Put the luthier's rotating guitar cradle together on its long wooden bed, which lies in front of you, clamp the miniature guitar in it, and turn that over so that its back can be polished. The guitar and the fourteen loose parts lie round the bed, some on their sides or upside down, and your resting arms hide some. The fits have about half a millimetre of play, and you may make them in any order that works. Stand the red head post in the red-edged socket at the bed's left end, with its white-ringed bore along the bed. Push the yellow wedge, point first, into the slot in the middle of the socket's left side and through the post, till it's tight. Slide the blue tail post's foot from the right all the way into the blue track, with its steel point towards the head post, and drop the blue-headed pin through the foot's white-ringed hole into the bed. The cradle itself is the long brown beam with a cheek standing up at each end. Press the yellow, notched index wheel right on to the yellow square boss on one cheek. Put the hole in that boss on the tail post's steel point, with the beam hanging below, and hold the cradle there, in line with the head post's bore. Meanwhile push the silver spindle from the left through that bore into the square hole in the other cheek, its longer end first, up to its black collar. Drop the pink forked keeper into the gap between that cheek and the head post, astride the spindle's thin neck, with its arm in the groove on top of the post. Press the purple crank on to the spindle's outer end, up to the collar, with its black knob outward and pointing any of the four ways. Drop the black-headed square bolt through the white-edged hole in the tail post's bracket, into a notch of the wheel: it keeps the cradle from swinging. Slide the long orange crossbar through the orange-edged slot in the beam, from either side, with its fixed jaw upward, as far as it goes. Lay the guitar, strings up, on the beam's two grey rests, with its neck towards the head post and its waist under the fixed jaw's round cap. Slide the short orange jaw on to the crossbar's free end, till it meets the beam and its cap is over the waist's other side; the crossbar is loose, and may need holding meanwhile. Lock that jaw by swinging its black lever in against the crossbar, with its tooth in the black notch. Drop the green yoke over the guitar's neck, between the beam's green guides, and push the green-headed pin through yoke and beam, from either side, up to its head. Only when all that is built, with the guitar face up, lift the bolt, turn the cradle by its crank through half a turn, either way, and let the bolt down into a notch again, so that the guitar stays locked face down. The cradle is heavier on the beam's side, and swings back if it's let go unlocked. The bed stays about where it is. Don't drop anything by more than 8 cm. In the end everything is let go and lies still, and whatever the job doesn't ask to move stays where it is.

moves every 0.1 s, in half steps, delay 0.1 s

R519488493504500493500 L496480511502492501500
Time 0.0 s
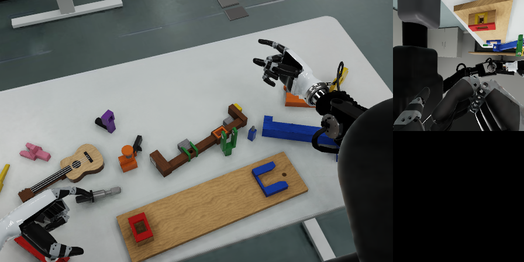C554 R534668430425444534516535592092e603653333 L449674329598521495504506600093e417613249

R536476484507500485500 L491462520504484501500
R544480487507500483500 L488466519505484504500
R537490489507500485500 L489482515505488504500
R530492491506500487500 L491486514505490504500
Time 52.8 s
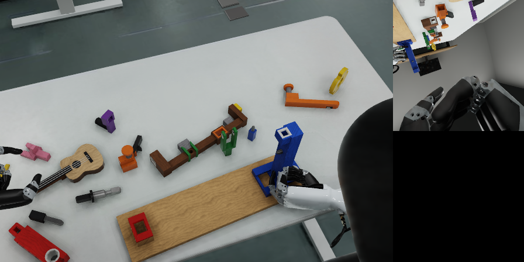C554 R543703370467553578409506458025e636656310 L423660351569515571435472570050e417609246

R487500494
R487500494
R485500493
R483500493e492514491
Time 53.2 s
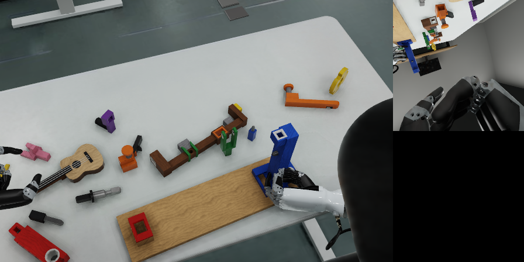C554 R541703369467553578409506458025e635658309 L423660351569515571435472570050e417609246

R483500493e490514491
R486500491
R493500496
hold
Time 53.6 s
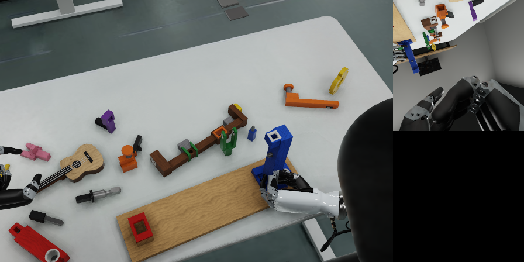C554 R539703369467553578409506458025e634659308 L423660351569515571435472570050e417609246

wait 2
R497500497
R495500496
R493500496
R493500496
R495500496
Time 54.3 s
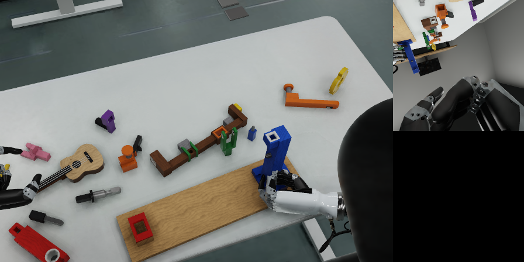C554 R538703368467553578409506458025e633660308 L423660351569515571435472570050e417609246

R495500496
R497500497
R497500497
R497500497
R497500497
R497500497
R497500497
R497500497498498499524
R497500497498498499523
R497500497500498500514
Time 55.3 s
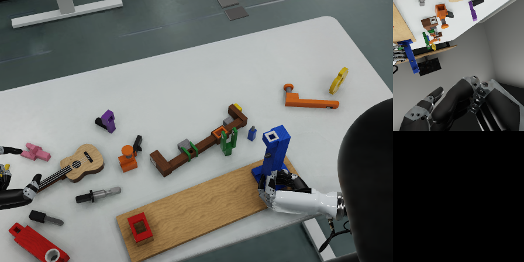C554 R537703368467554578410506458031e633660308 L423660351569515571435472570051e417609246

R500500500500500500505
hold
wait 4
R512492483511494493500
R522484463519486487500
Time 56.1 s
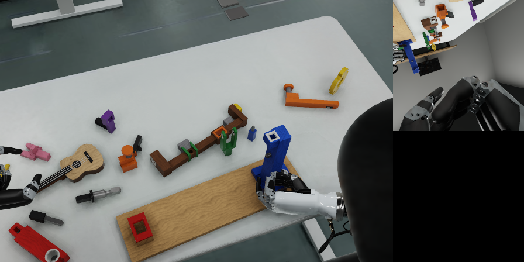C554 R537702367466553578410507457038e634659308 L423660351569515571435472570051e417609246

R530486465524484484500
R530484478527484481500
R529484488529484482500
R528482496531484483500
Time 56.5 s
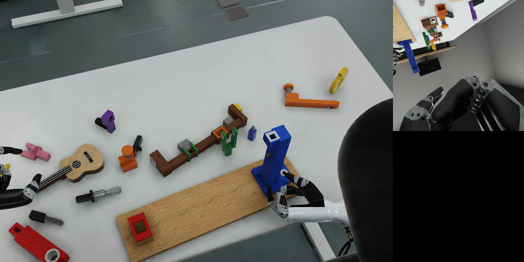C554 R543698361462540583419528449038e641652308 L423660351569515571435472570051e417609246

R526482504530486484500
R523482507532486485500
R520484509532486485500
R518484508532486485500
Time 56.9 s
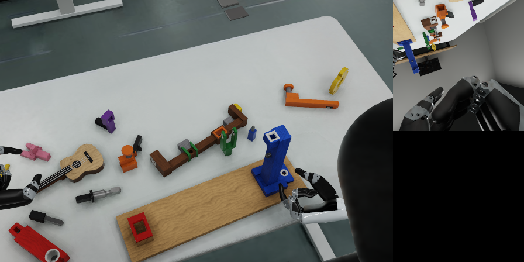C554 R547696362457527586428547449038e644647309 L423660351569515571435472570051e417609246

R514484509532486485500
R512486510532486485500
R509486511532486485500
R507488511531486487500
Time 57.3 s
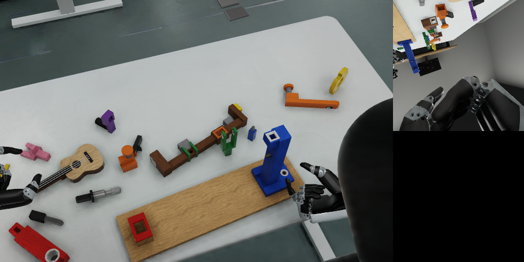C554 R550693364450511586439566456038e645643311 L423660351569515571435472570051e417609246

R505488512533488488500
R502490513533488488500
R498490512533488488500
R496490513535488490500
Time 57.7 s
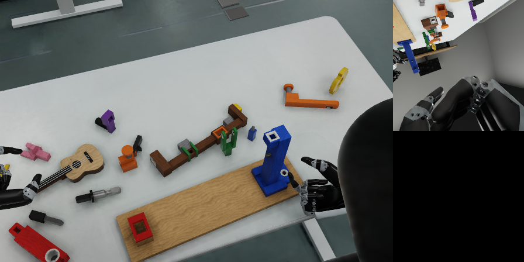C554 R551691366442496581450581469038e645641313 L423660351569515571435472570051e417609246

R498492514535488490500
R497492516533488489500
R498492518533486489500
R500492519534486492500
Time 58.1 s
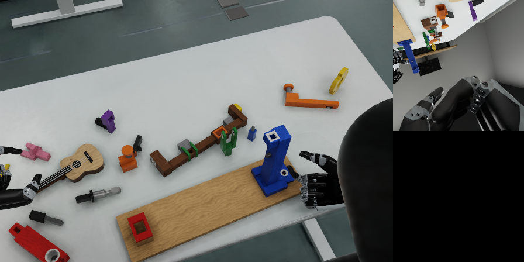C554 R551689369433481572459590486038e644640315 L423660351569515571435472570051e417609246

R500494521534486492500
R502496521532484491500
R503494524532484491500
R506496527534484492500
